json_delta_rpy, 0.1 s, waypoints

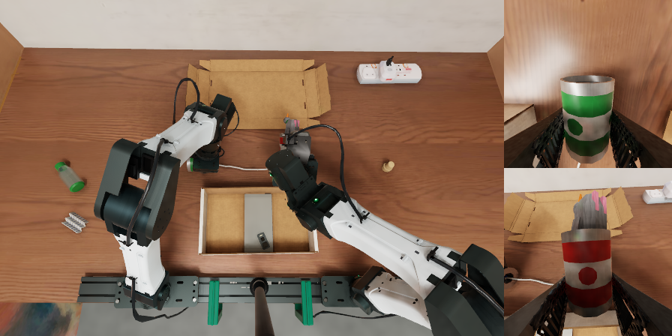R 328 -77 120, 76 1 -65, 2 -100 2, 52. L 342 158 22, -2 21 -98, 100 2 -2, 52. Camera 65 30 790, 32 -1 -95, 0 -100 1

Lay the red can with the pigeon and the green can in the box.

{"right": {"position": {"x": -9.7, "y": 0.0, "z": 13.5}, "rotation": {"roll": 0.6, "pitch": -0.2, "yaw": -0.4}, "grip": 0.42}, "left": {"position": {"x": 1.2, "y": 0.1, "z": 39.5}, "rotation": {"roll": 0.1, "pitch": -0.7, "yaw": -0.2}, "grip": 0.42}}
